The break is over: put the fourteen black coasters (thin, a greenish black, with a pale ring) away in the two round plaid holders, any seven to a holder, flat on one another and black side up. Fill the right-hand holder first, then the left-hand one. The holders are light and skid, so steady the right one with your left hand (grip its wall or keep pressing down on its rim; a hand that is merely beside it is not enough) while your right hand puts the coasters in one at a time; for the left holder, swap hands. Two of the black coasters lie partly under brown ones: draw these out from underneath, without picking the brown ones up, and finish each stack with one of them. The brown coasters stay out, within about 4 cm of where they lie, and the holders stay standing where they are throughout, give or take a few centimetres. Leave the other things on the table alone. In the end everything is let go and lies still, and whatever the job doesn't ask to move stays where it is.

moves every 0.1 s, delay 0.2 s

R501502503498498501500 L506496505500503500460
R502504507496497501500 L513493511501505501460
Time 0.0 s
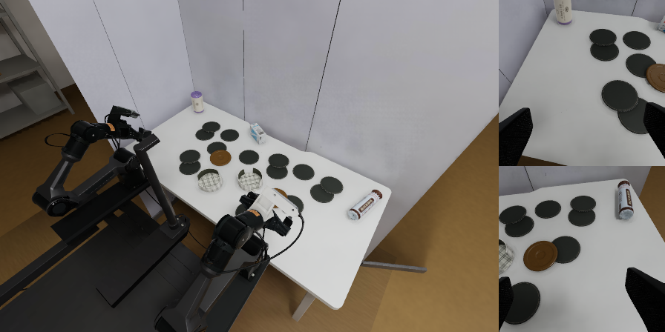C548 R523658348552557564575506434100 L389661444534559573591498459100

R503507512493494502500 L524489518502508501460
R504510516491492503500 L532485524503511500460
R504510519490490503500 L535484525503513500460
R503511520490489502500 L539486523503513499465
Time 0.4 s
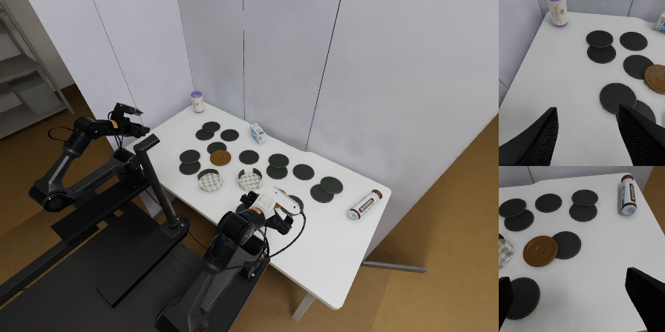C548 R523660350548561563577504437100 L393660447537559571589500454045

R503512521490489501500 L540487522503512499480
R503513521490489501500 L541487522503512499500
R502509516493491500500 L531489516503509499500
R500510515493491501500 L532491513503509499500
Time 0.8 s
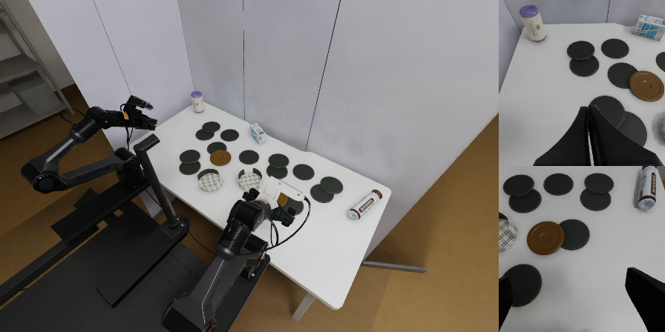C548 R523664356538571559584501445100 L405657454546559566581501442000

R499513516492490501500 L537494512503511499500
R500516518490489501500 L544495514503512499500
R501512514493492499500 L532494512503507498500
R499512514493491500500 L533495510502507497500
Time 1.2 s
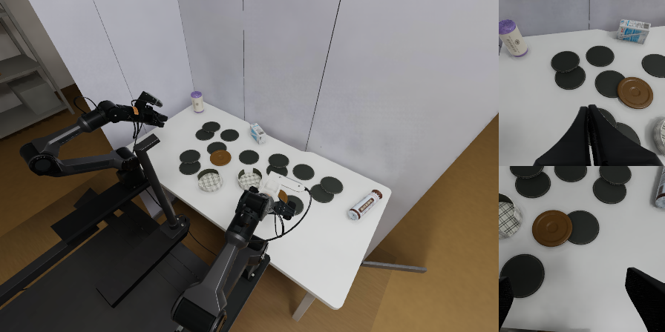C548 R523668361530578556589499454100 L416657459554559560573502432000

R496515515492490501500 L538498508502509498500
R496518516490489500500 L545500508502511498500
R497513512493491500500 L534498506502508498500
R498514511493492499500 L534500504502508497500
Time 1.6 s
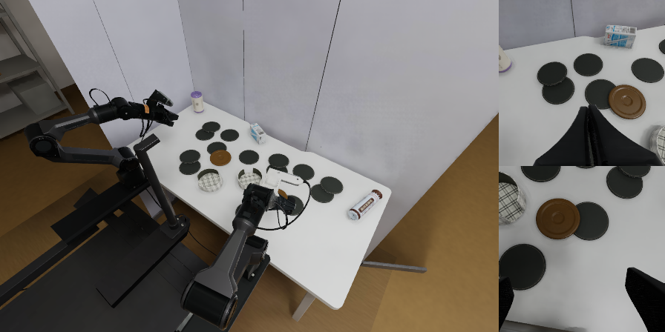C548 R521673365522583550593497464100 L426658461559558556567503426000

R497517511492491500500 L539503501503510498500
R494521513490489500500 L545506500503512498500
R497515510493491499500 L534502500502509498500
R495516510493490500500 L534503498502508497500
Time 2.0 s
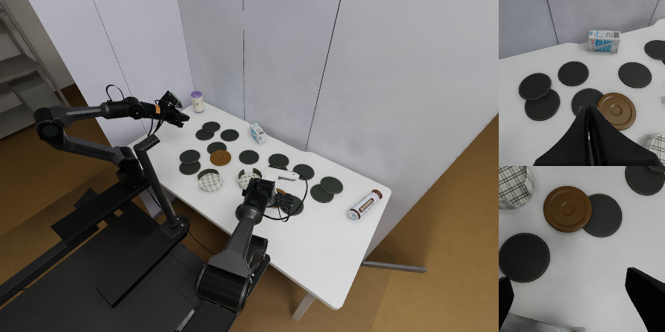C548 R520678368516588544596495474100 L438660462565558550559503419000

R494519509492489500500 L538507495501509497500
R492523510491488500500 L544510493501510496500
R493517508494491500500 L533505496501508497500
R492517507494491500500 L532506493501508497500
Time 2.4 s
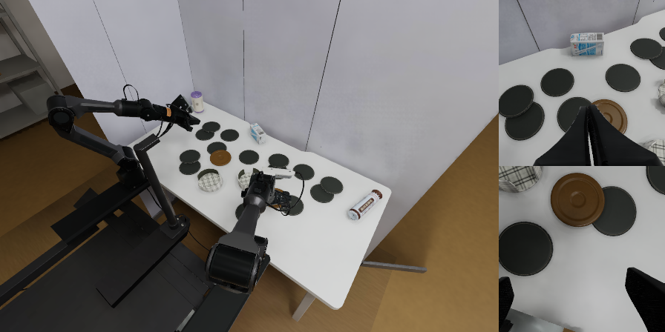C548 R518684371511592536599494485100 L449665461570558543550504414000

R491519507492489500500 L535509490501509497500
R489524506491488500500 L540514487501510496500
R493518505493491500500 L530509490501508497500
R492518503494490500500 L529509488501508497500
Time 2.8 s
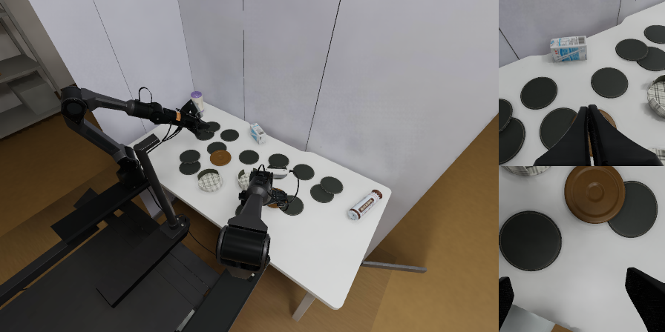C548 R514690373507596529600495495100 L459669459574557536542503409000

R491521502492489499500 L531512485501508496500
R488524502491487500500 L536517482501510496500
R492518502493490500500 L527511487501507497500
R492518500493490499500 L525512485500507497500
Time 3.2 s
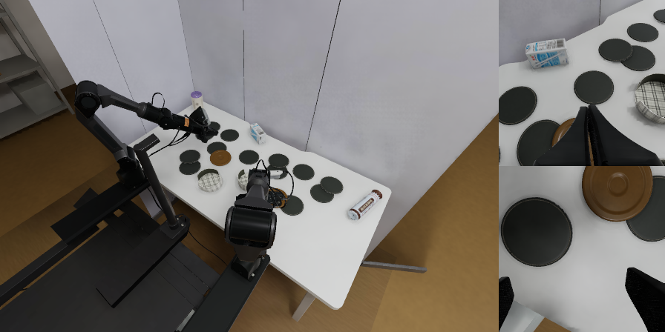C548 R511697373503598520600496506100 L468675454578556529533503406000

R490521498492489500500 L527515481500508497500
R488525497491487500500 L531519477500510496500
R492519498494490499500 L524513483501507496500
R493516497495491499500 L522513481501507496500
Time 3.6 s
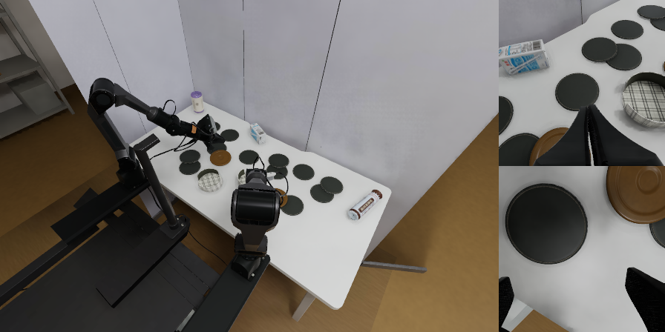C548 R507703373501599510599498517100 L475682449580555522525502403000

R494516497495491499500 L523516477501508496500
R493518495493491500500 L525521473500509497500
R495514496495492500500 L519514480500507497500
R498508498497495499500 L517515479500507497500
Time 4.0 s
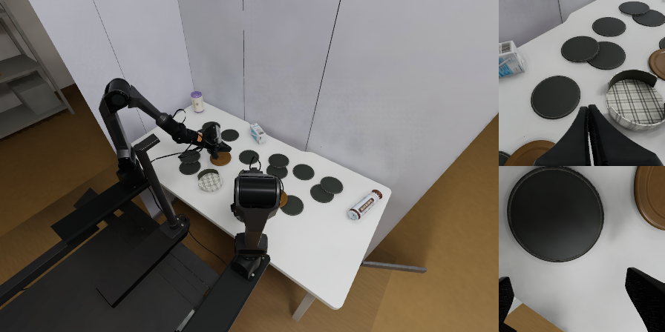C548 R504709372500600503597499526100 L482689442583554514516501401000

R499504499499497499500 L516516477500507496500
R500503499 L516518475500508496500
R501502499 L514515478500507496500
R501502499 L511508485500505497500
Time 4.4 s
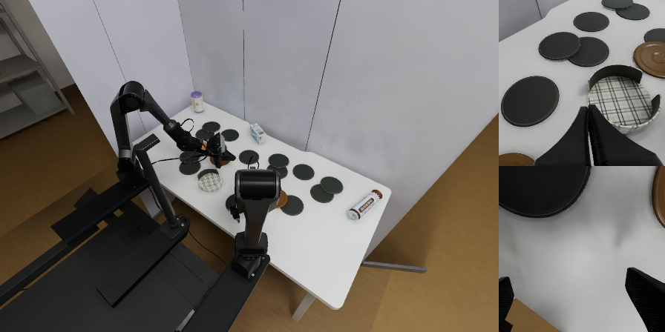C548 R503711371500600500595500530100 L486696435584553508509500400000

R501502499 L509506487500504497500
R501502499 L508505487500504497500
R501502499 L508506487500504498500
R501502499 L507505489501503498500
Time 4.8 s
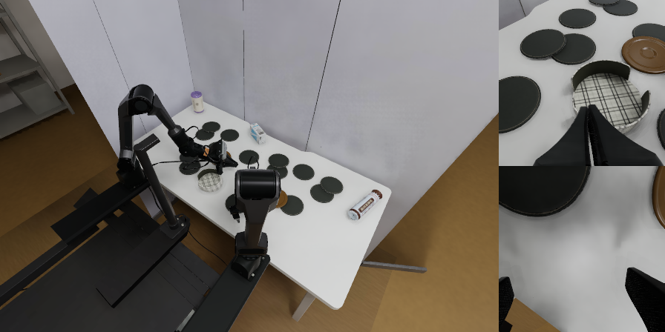C548 R503711371500600500595500530100 L488700430585552503505499400000

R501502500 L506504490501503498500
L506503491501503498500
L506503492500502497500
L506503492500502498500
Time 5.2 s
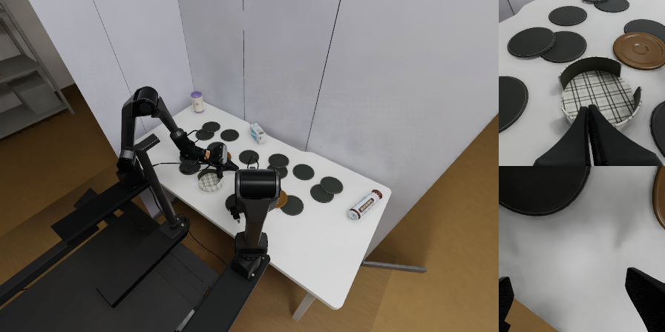C548 R504711371500600500595500531100 L489703427585552501501499400000

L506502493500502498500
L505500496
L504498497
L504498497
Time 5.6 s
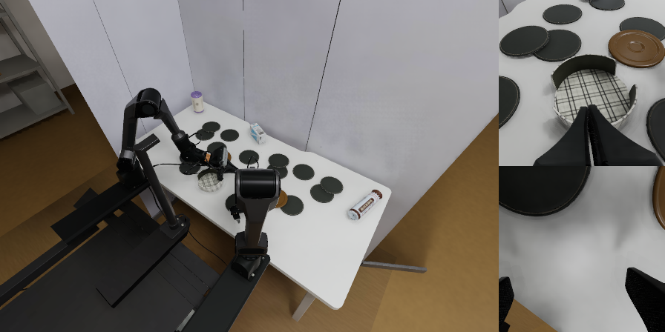C548 R504711371500600500595500531100 L489705425586552499500499400000

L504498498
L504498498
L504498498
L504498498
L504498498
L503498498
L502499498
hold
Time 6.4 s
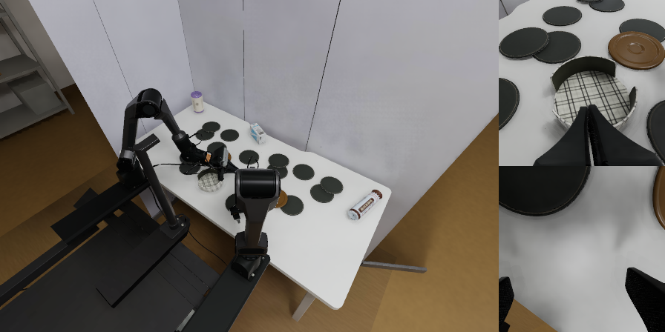C548 R504711371500600500595500531100 L490704425586551499499499400000

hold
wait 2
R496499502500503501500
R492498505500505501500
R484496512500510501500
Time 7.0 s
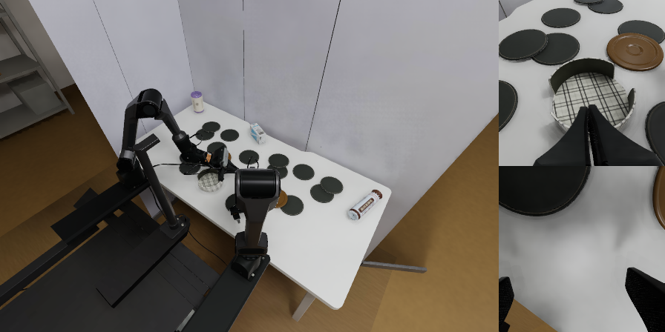C548 R504711371500600500595500531100 L491704425586550499499499400000

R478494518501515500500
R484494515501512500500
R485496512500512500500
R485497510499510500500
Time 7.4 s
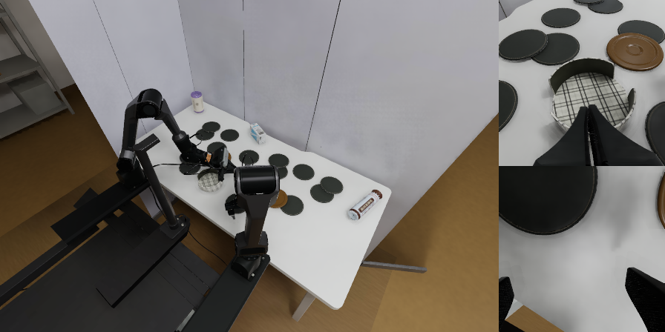C548 R498711375500600501598500521100 L491704424586550499499499400000

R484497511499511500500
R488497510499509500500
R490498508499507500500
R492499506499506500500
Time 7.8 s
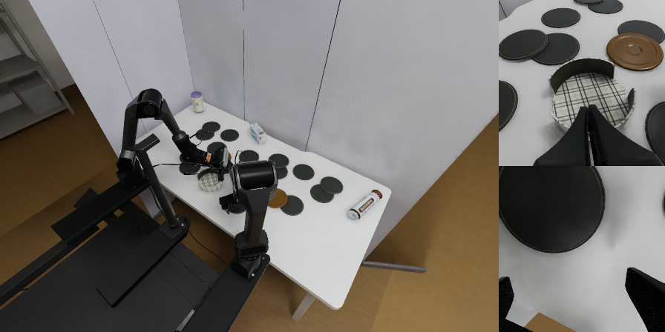C548 R494711379500600502600500509100 L491704424586550499499499400000

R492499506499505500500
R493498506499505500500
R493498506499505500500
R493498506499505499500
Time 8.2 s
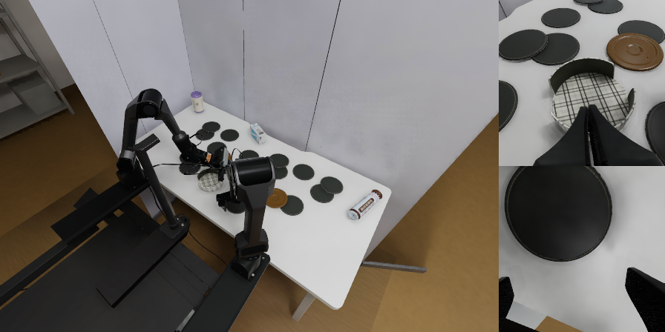C548 R491711381500600501600500502100 L491704424586550499499499400000

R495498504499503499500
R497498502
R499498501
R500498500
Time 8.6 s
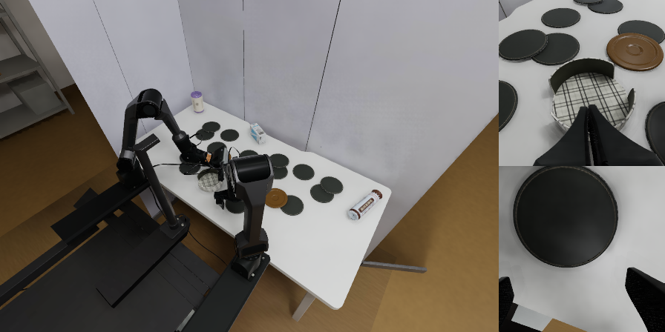C548 R489711383500600501600500498100 L491704424586550499499499400000

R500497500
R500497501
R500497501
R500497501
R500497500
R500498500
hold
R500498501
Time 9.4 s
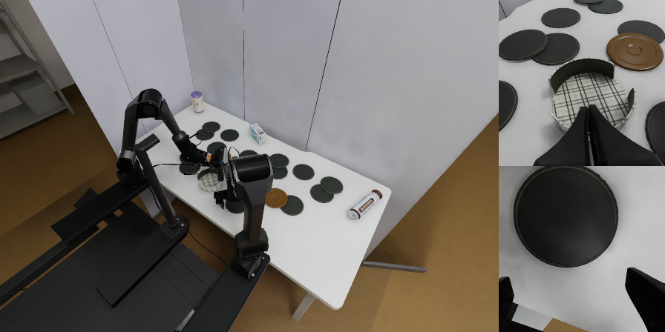C548 R489711383500600501600500497100 L491704424586550499499499400000

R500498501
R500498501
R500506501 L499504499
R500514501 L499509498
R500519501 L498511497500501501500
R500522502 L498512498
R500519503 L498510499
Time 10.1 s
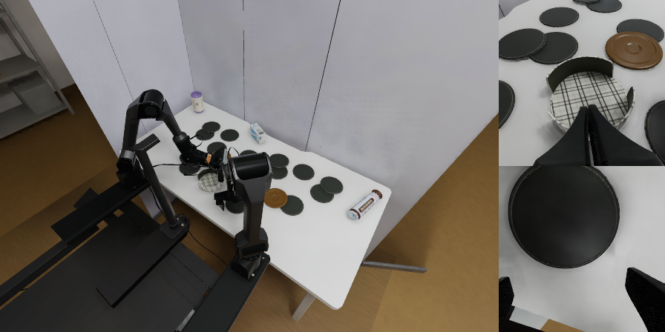C548 R489713382501600499600499498100 L491706424586550498498499400000

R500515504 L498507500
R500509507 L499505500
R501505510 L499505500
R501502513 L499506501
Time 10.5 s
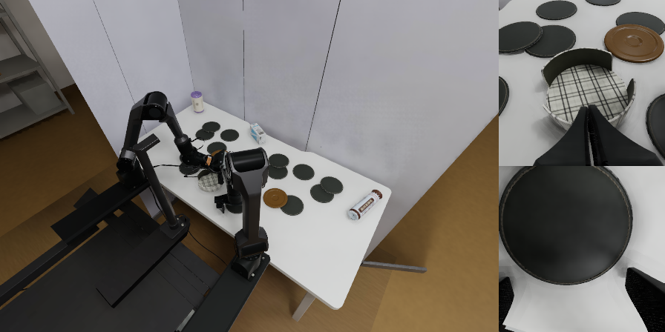C548 R489719383501600499600499499100 L490709423586551498498499400000

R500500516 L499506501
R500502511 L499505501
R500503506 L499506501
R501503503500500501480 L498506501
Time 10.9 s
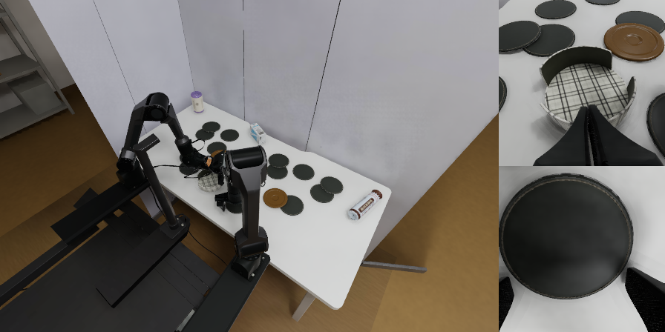C548 R489720386501600499600499498100 L490710423587550497497499400000

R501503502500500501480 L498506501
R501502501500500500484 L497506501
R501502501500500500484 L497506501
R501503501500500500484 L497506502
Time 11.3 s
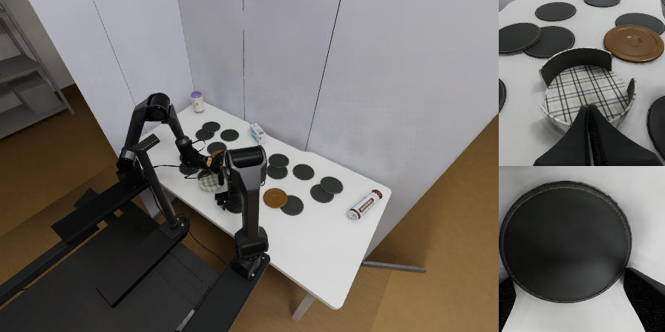C548 R488720387501600500600499498096 L491710423587549497497499400000

R501495501500498500490 L497506501
R501486501500497500490 L497506501
R502474502500495500490 L497506501
R502464503501493501490 L497506502
R507459506500489501490 L497506501
R512458508499486501490 L497506501
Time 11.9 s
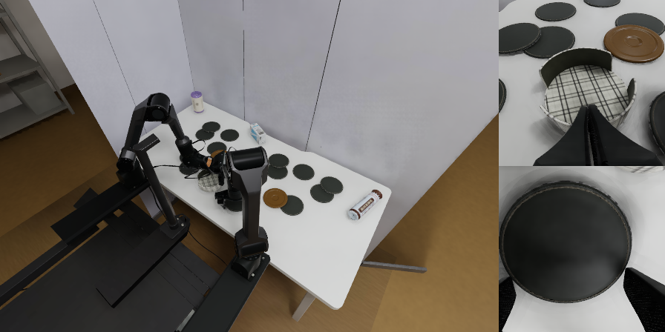C548 R489716388502600500600498502096 L491710423587549497497499400000

R511470506499489501490 L497506501
R518477510499486501490 L497506501
R525482515499483501490 L497506501
R520486513499486501490 L497506501
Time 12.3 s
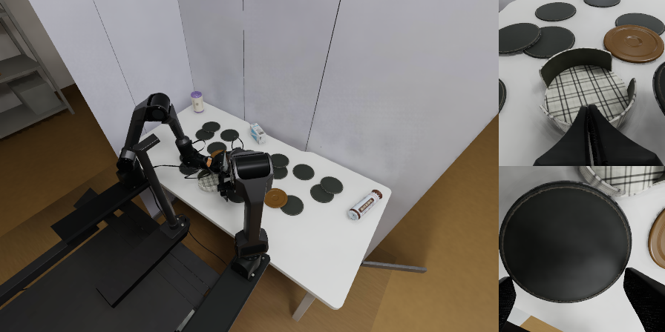C548 R493705391502600499599499516096 L491710423587549497497499400000

R522488515499484500490 L497505501
R526490517497481500490 L497505501
R520493512498485500490 L497505501
R519495514497484500490 L497505501
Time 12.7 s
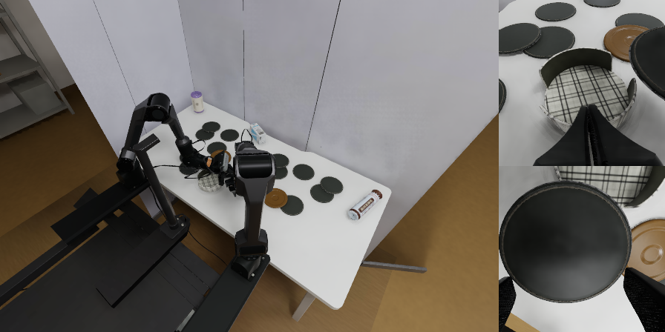C548 R500701396502600499595498532096 L491710423587549497497500400000

R520496516496482499490 L497505501
R520497520494478498490 L497505501
R519498521493478496490 L497504501
R515501521493477494490 L498504501
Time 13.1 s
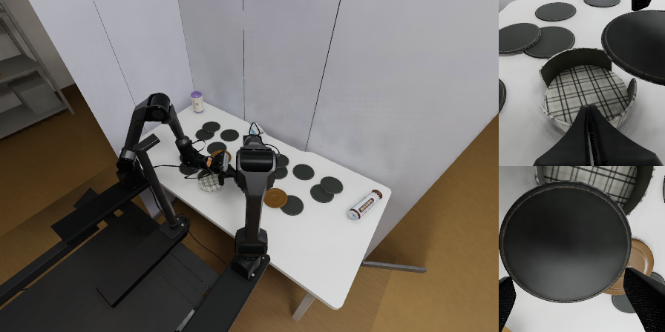C548 R507700402503600496587499550096 L491710423587549497497500400000

R512503519492478493490 L498504501
R508502512494485495490 L498504501
R506502510495487496490 L498504501
R504501510496487496490 L498504501
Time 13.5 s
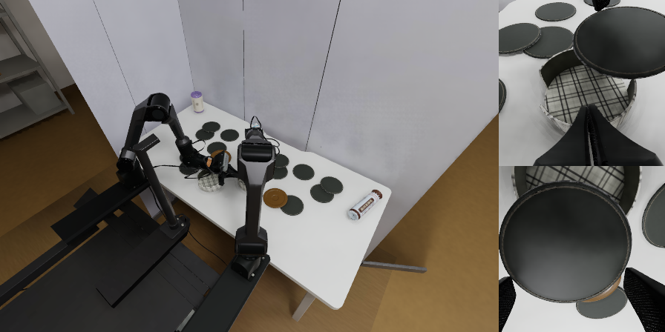C548 R512701409511599490573499569096 L491710423587549497497500400000

R504501511496487496490 L498504501
R503501509497489496490 L498504501
R503500508497490496490 L498503501
R503500507497491496490 L498503501
